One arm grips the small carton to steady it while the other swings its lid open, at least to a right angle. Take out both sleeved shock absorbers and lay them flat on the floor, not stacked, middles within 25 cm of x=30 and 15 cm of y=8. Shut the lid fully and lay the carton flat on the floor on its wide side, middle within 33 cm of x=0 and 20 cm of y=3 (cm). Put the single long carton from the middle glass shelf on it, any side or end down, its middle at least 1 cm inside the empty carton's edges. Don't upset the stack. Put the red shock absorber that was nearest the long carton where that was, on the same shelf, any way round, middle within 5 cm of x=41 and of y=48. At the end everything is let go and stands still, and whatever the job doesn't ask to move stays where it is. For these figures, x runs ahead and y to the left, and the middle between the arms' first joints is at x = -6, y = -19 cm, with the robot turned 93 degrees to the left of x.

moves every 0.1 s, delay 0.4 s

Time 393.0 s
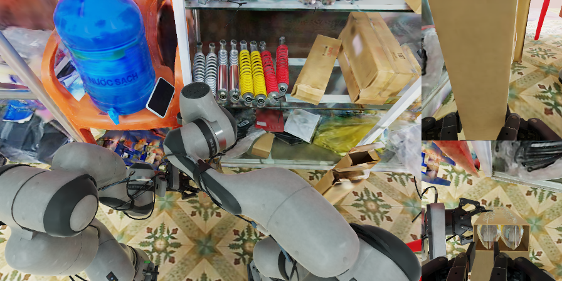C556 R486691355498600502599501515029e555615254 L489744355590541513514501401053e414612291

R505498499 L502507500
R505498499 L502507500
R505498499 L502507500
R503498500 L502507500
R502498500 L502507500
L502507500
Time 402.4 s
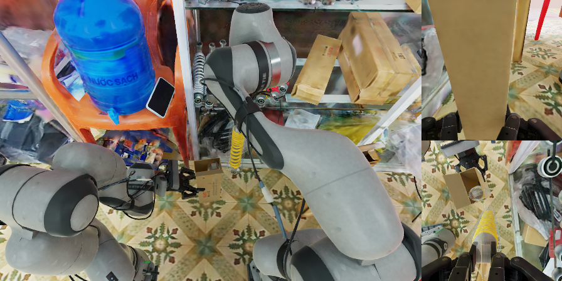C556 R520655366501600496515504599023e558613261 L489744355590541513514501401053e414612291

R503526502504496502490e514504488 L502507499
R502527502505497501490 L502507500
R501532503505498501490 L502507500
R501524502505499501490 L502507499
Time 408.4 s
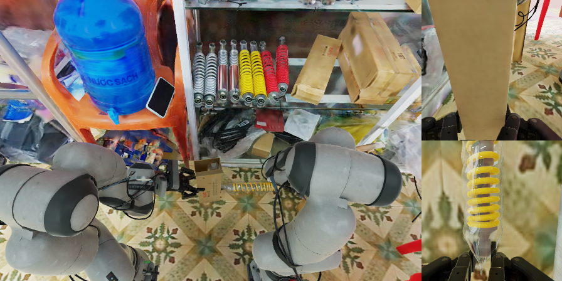C556 R587778365500600499504501600023e565616307 L489744355590541513514501401053e414612291

R501502507 L502507499
R501499507 L502507499
R500498507501501500522 L502507499
R500497506501501500522 L502507499
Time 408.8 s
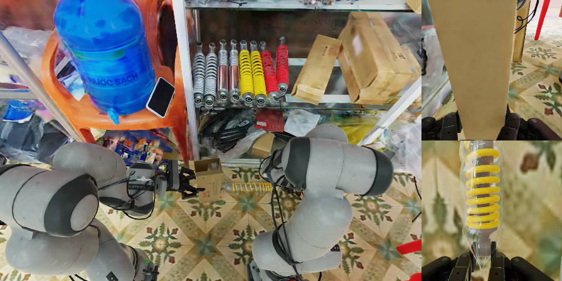C556 R587781365500600499504501600023e564617311 L489744355590541513514501401053e414612291

R500497506501501500522 L502507499
R500497506501501500515 L502507499
R500476505501501500506 L502507499
R500455504 L502507499
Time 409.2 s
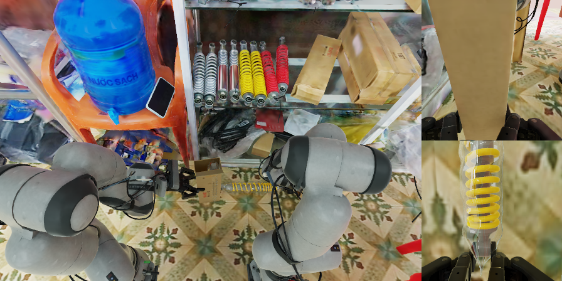C556 R587781365500600499503501600030e564618312 L489744355590541513514501401053e414612291

R498436502 L502507500
R495422499 L502507499
R493437497501502502500 L502507499
R493457494501502502500 L502507500
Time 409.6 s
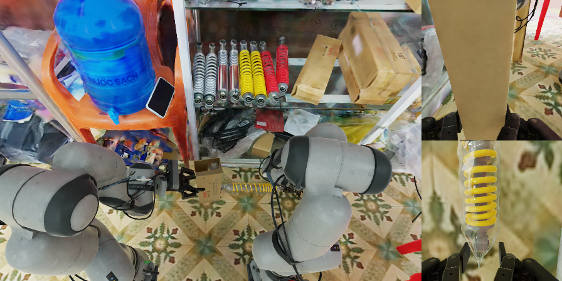C556 R588779367501600499502501600045e565616307 L489744355590541513514501401053e414612291

R494479491 L502507499
R496493489499503501500 L502507499
R497499489498503500500 L502507499
R498499491498503500500 L502507500
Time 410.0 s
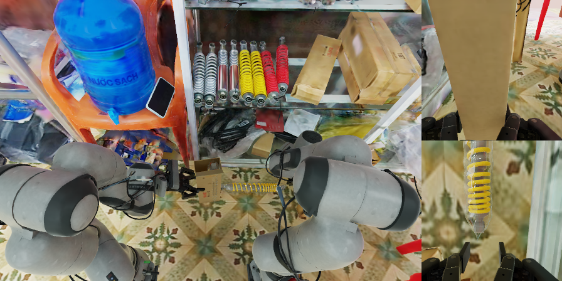C556 R588761370500600501502499600045e566612292 L489744355590541513514501401053e414612291

R499498492 L502507499
R499498492 L502507500
R499498492 L502507499
R499498492 L502507499
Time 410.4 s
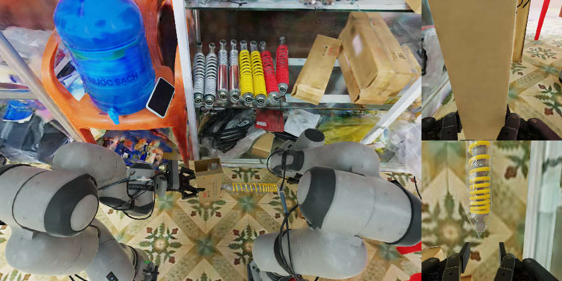C556 R587760369500600501502499600045e566612287 L489744355590541513514501401053e414612291

R499498493 L502507499
R499498493 L502507499
R498497494 L502507499
R498497494 L502507500
R498497495 L502507499
R498497495 L502507499
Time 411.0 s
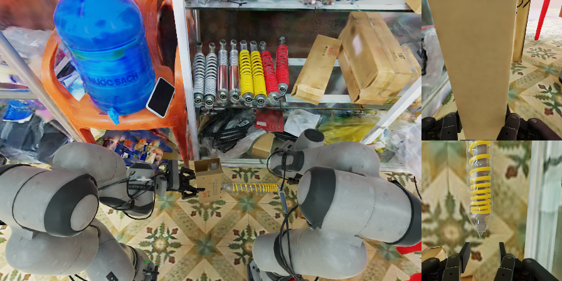C556 R587760368500600500503500600045e566612287 L489744355590541513514501401053e414612291

R498497495 L502507499
R498497495 L502507499
R498497495 L502507499
R498497496 L502507499
R498497497 L502507499
R497497499 L502507499
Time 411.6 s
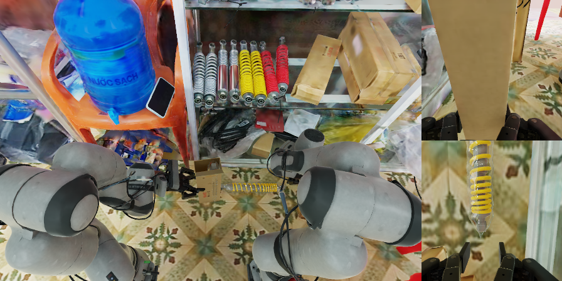C556 R587760368500600500504500600045e567612287 L489744355590541513514501401053e414612291

R497498500 L502507499
R498499500 L502507499
L502507500
L502507499
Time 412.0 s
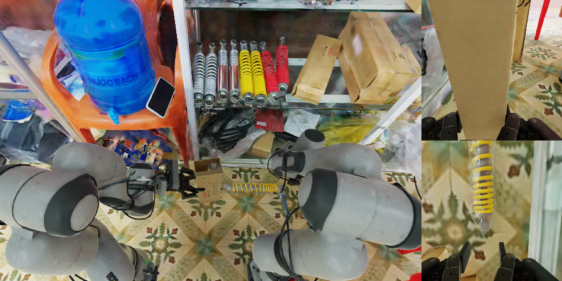C556 R587759367500600499505501600045e567611286 L489744355590541513514501401053e414612291

L502507499
L502507499
R487481499500507500485 L502507499
R476462496500515500485 L502507499
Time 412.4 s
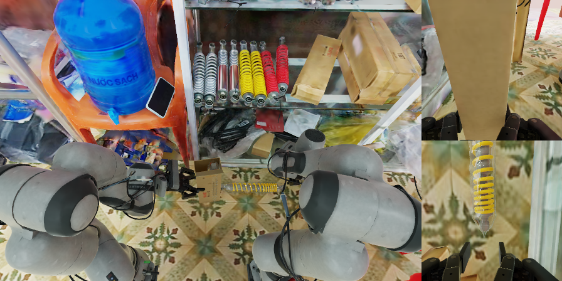C556 R587759367500600500505500600045e567611284 L489744355590541513514501401053e414612291

R466443495501520500487 L502507499
R461432495502523500500 L502507499
R461427494503524500500 L502507499
R462428493503525500500 L502507499
R462429493502526500500 L502507499
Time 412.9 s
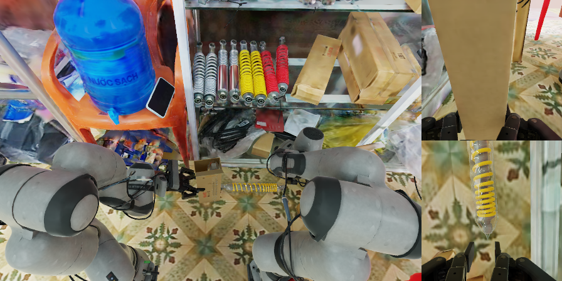C556 R582753365500600497516503599029e566612276 L489744355590541513514501401053e414612291

R460431494502526501500 L502507499
R459432495501526501500 L502507499
R459433496501525501500 L502507499
R456437497501525502500 L502507499
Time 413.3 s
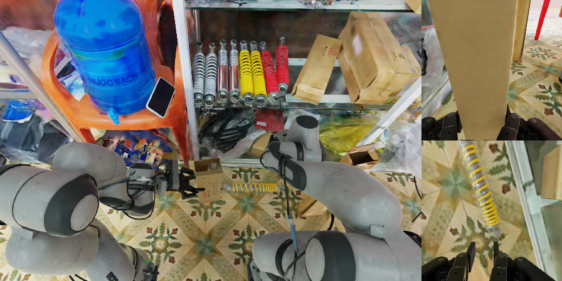C556 R571732363501600499540501592029e564615256 L489744355590541513514501401053e414612291

R453441498501525502500 L502507499
R447448499500525502500 L502507499
R443454500500525502500 L502507499
R442465502499522502500 L502507499
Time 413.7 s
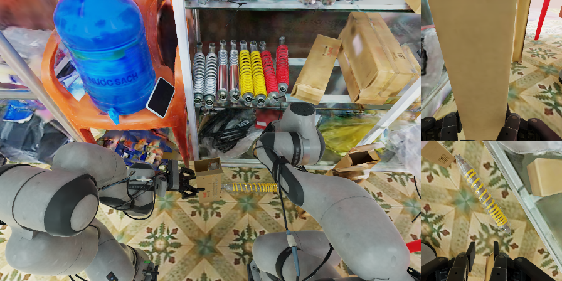C556 R560712359501600500563499578029e562620243 L489744355590541513514501401053e414612291

R443474503499519502500e491493512 L502507499
R448482504498515502500e492492515 L502507499
R447488504498514502500 L502507499
R444492505498514502500 L502507499
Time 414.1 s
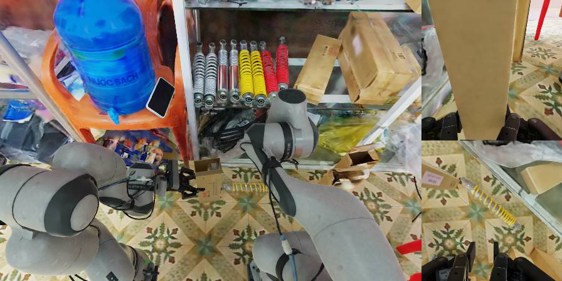C556 R546697357501600502581498559029e560622238 L489744355590541513514501401053e414612291

R441494506497514502500 L502507499
R439497507497513503500 L502507500
R438498507497513503500 L502507500
R440499508497512503500 L502507499
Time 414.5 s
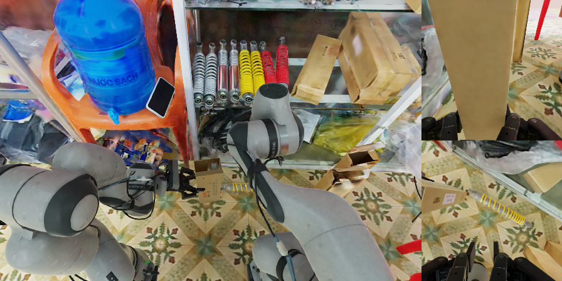C556 R533692356502600503590497544029e558623237 L489744355590541513514501401053e414612291

R451500508496509503500 L502507499
R455500508496507503500 L502507499
R459501508496507503500 L502507499
R461501508496506503500 L502507499
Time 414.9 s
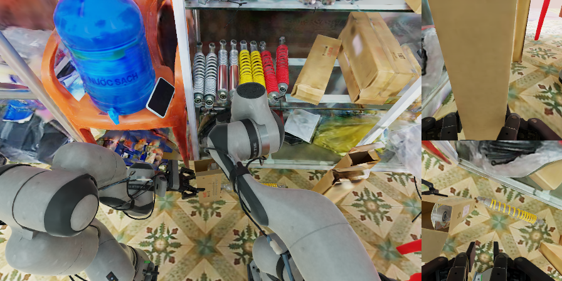C556 R519691355502600504595497530029e556622239 L489744355590541513514501401053e414612291

R465501507497504503500 L502507499
R469501507497503503500 L502507499
R471502507497503504500 L502507499
R472502507497503504500 L502507499
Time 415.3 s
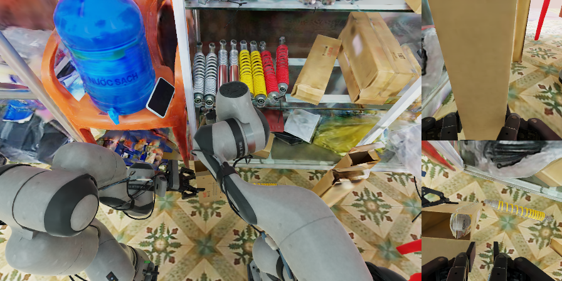C556 R511690355503600503598497522029e554620242 L489744355590541513514501401053e414612291

R473502507497502504500 L502507500
R476503507497501503500 L502507499
R476503508497501503500 L502507499
R475503508497501503500 L502507499
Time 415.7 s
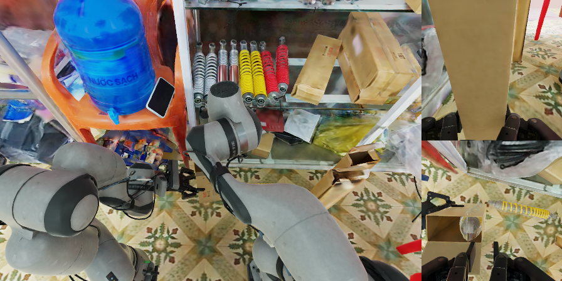C556 R507690355503600503598497517029e553620243 L489744355590541513514501401053e414612291

R476503508497501503500 L502507499
R478503508497500504500 L502507499
R481503508497500504500 L502507499
R483503508497499504500 L502507499
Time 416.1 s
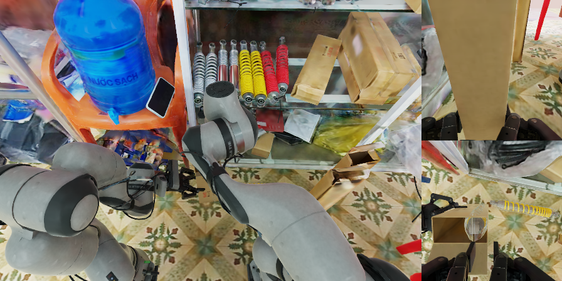C556 R504690355503600503599497515029e553619244 L489744355590541513514501401053e414612291

R483503508497499504500 L502507499
R483503508497499504500 L502507500
R483503508497499504500 L502507499
R484503508497499503500 L502507499
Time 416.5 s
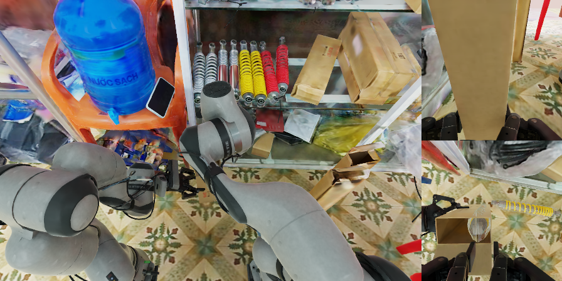C556 R503690355503600503599497514029e552619245 L489744355590541513514501401053e414612291

R484503508497499503500 L502507499
R486503508497499503500 L502507499
R488502507498499503500 L502507499
R489502506498499502500 L502507499
R490502506 L502507499
R490502506 L502507499
R491502505 L502507499
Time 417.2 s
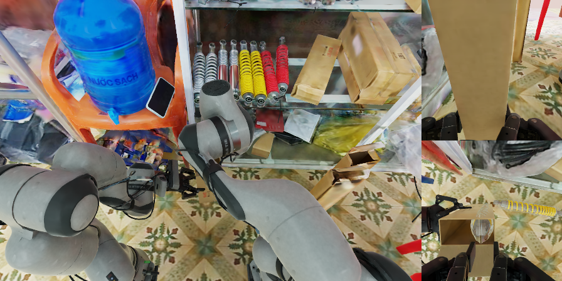C556 R501690355502600502599498514029e552618246 L489744355590541513514501401053e414612291

R491502505 L502507499
R492502505 L502507499
R493502504 L502507500
R493501504 L502507499
R494501503 L502507499
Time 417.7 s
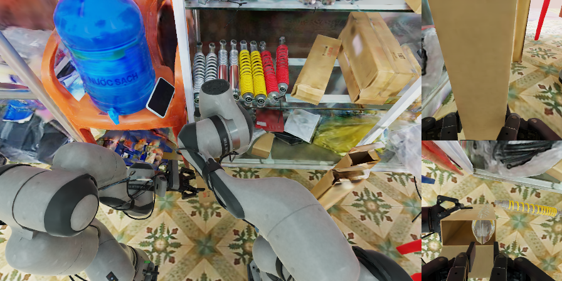C556 R501690356501600501599498514029e552618247 L489744355590541513514501401053e414612291

R494501503 L502507499
R494501503 L502507499
R494501503 L502507499
R494501503 L502507499
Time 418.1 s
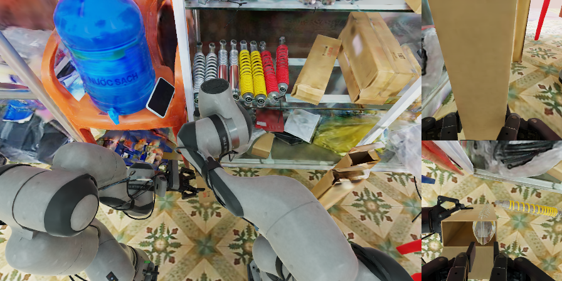C556 R500690356501600501599498514029e551618248 L489744355590541513514501401053e414612291

R495501503 L502507499
R497501503 L502507499
R498501502 L502507499
L502507499
L502507499
L502507499
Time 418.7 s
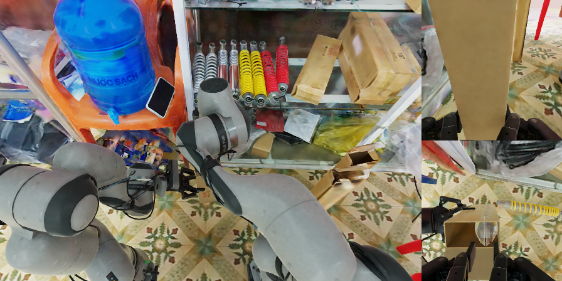C556 R499690357501600500599499514029e551618248 L489744355590541513514501401053e414612291

L502507499
L502507499
R501510501 L502507500
R501519502 L502507499
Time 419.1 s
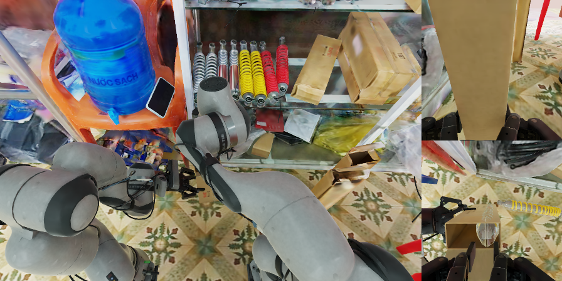C556 R499690357500600500599500514029e551617249 L489744355590541513514501401053e414612291

R501526503 L502507499
R502530504 L502507499
R502527503 L502507499
R502522502 L502507499
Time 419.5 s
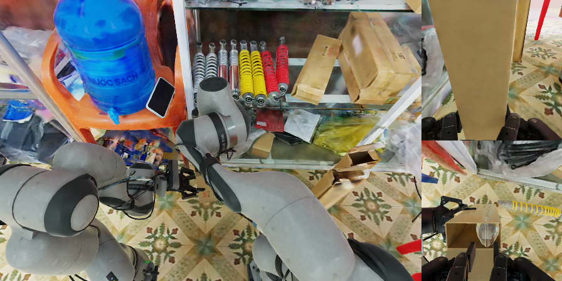C556 R499691357500600500599500515029e550617250 L489744355590541513514501401053e414612291

R502519501 L502507499
R502518500 L502507499
R502519500 L502507499
R502520500 L502507499
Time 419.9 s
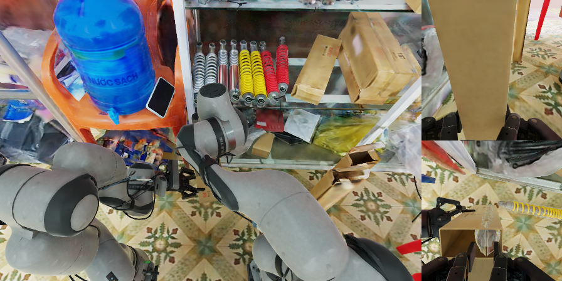C556 R498698358500600499599500515029e550617251 L489744355590541513514501401053e414612291

R502522500 L502507499
R502522500 L502507499
R501523499 L502507499
R500523499 L502507499
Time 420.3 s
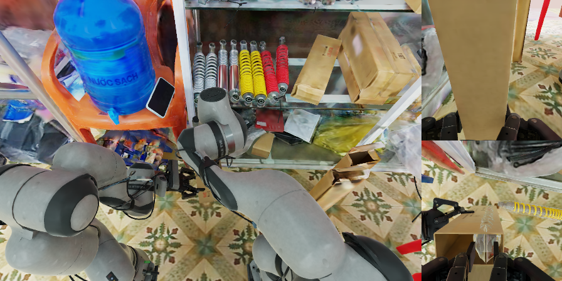C556 R498702358500600499599500515029e550616252 L489744355590541513514501401053e414612291

R501518499 L501507499
R501513499 L501507499
R501508499 L501507499
R501506500 L501507499
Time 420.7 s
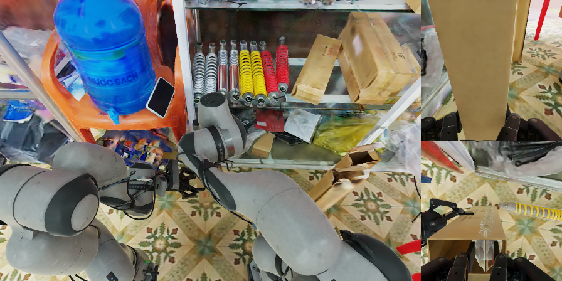C556 R498707358500600499599500515029e549616252 L489744356590541513514501401053e414612291

R501506500501501501471 L501507499
R502506499501501501471 L501507499
R502506499501501500473 L501507499
R502506499501501500478 L501507499
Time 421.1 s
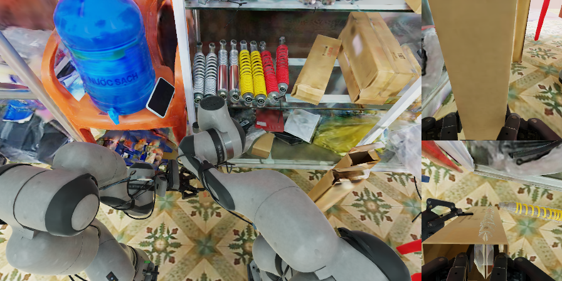C556 R498709358500600499599500515029e549616253 L489744356590541513514501401053e414612291

R502506499501501500478 L501507499
R502506499501501500478 L501507499
R502492499 L501507499
R502478499 L501507499
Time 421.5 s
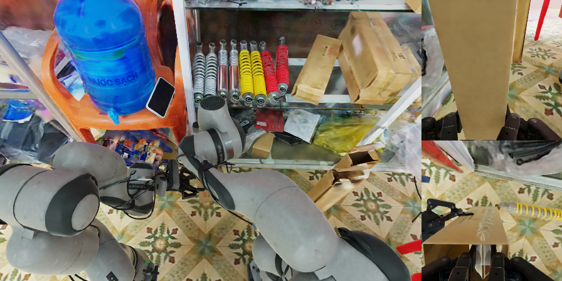C556 R498709358500600499599500515023e549616253 L489744356590541513514501401053e414612291

R502464499 L501507499
R502450499 L501507499
R502439500 L500507499
R504434500 L499507498
R505424500 L499507498
R507415499 L498507498
R508407500502500498490 L498507498
R508427500502501498490 L498507498
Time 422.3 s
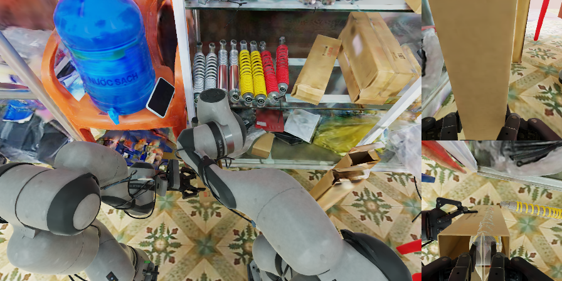C556 R497699358499600498599502515023e550616252 L489744356590541513513501401053e415612292

R509426501502501498490 L498507498
R509424501502502497490 L498507498
R509414501501502497490 L498507498
R508406503501502498490 L498507498
